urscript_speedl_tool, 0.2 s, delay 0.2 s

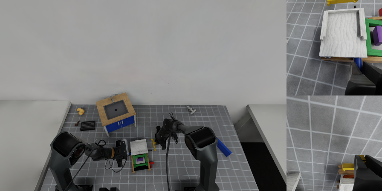R 89 919 365, -27 96 -4, 16 0 -99, 11. L -90 924 296, 58 78 22, 15 16 -98, 13. Camera 965, 0 78 63, 100 0 0

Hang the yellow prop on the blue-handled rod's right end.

speedl(in_tool([0.000, -0.002, -0.002, 0.00, 0.00, 0.00]), a=5) # right
rq_move(255) # right
speedl(in_tool([0.000, 0.000, 0.000, 0.00, 0.00, 0.00]), a=5) # left
rq_move(255) # left
